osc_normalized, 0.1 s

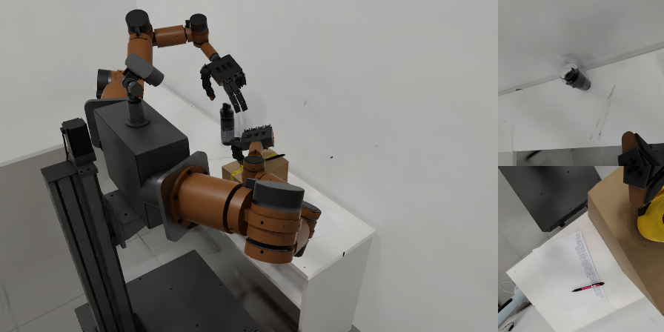R 420 96 235, 0 -1 -100, -97 -26 0, 106, tips -93 -61 159, -143 -171 151, -121 -194 145, -37 -90 43, -19 -109 35. L 489 415 374, 4 23 -97, 55 -82 -17, 151, tips -93 48 166, -183 207 115, -159 231 112, -37 90 42, -19 109 35. Camera -448 -1066 1190, 49 67 -56, 81 -59 0

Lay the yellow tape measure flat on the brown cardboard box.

[-0.001, -0.074, 0.109, 0.000, 0.000, 0.000, -0.41, 0.000, 0.000, 0.000, 0.000, 0.000, 0.000, 0.000, 0.000, 0.000, 0.000, 0.000, 0.000, 0.000, 0.000, 0.000, 0.000, 0.000, 0.000, 0.000, 0.000, 0.000, -0.99, 0.000, 0.000, 0.000, 0.000, 0.000, 0.000, 0.000, 0.000, 0.000, 0.000, 0.000, 0.000, 0.000, 0.000, 0.000]
